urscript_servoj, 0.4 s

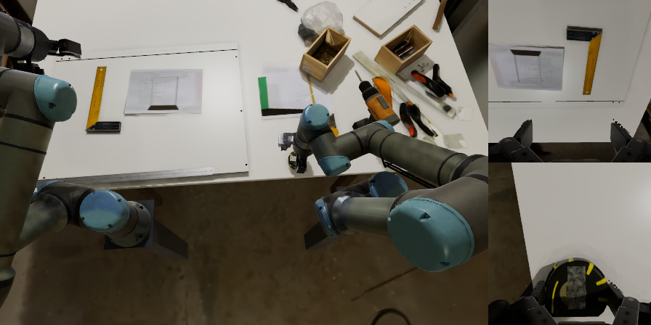R joints 108 -106 154 -138 -90 118, 187 -200 29, 0 0 -100, 99 -17 0, 71. L joints 72 -127 113 -104 -82 -14, 372 460 428, 48 -1 -88, 2 100 0, 88. Camera -225 23 1115, 36 -2 -93, -7 -100 0
servoj([1.8840, -1.8553, 2.6890, -2.4031, -1.5777, 2.0674]) # right
rq_move(49) # right
servoj([1.2606, -2.2190, 1.9666, -1.8137, -1.4367, -0.2492]) # left
rq_move(0) # left

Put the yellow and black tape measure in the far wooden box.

servoj([1.8476, -1.9363, 2.6390, -2.2717, -1.5767, 2.0328]) # right
rq_move(165) # right
